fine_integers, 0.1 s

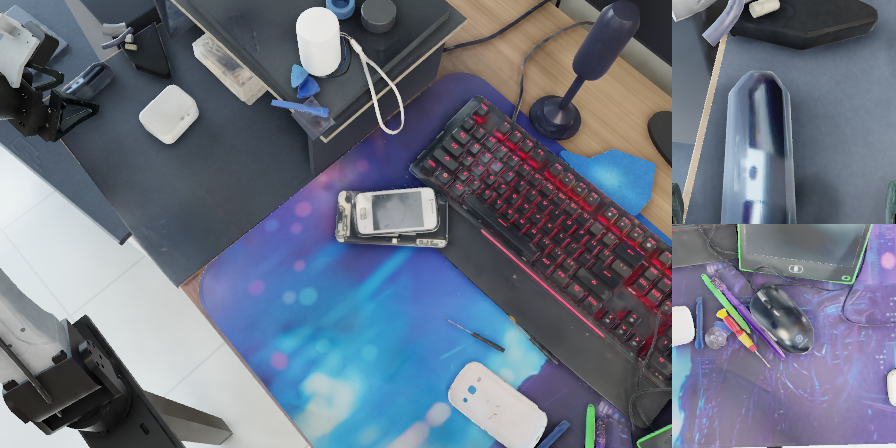R 276 -278 312, 44 0 -90, -2 -100 -1, 98. L 199 609 29, 75 -1 -66, 11 -99 13, 83. Camera 159 8 746, 24 27 -93, 75 -66 0
27566,-27809,31151,-30500,383,-7159,9820,19869,60855,2916,27825,2315,12662,8294

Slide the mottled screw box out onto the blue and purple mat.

27575,-27807,31163,-30495,390,-7168,9820,20349,60242,7559,28633,1833,12924,8318
